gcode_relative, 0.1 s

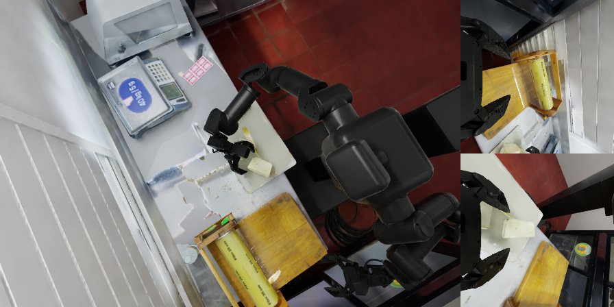R 251 -200 97, -46 52 -72, 75 66 0, 95. L 259 333 253, 77 -23 -60, -26 -96 3, 95. Camera 431 -94 1454, -8 -14 -99, -89 46 0

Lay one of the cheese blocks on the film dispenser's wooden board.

T1 G91 G1 X-8.7 Y5.3 Z-5.8 A0.4 B-0.2 C-1.4 S94.6
